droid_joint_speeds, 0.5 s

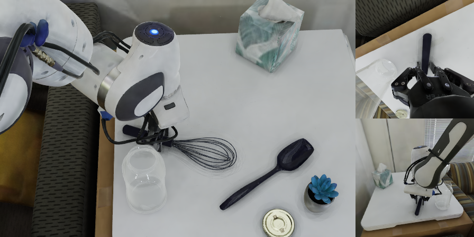R joints 21 50 -4 -102 7 151 68, 610 186 16, 0 0 -100, 84 54 -1, 40. Camera 272 -341 1002, 34 46 -82, 81 -59 0

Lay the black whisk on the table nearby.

[0.00, 0.00, 0.00, 0.00, 0.00, 0.00, 0.00, 0.55]
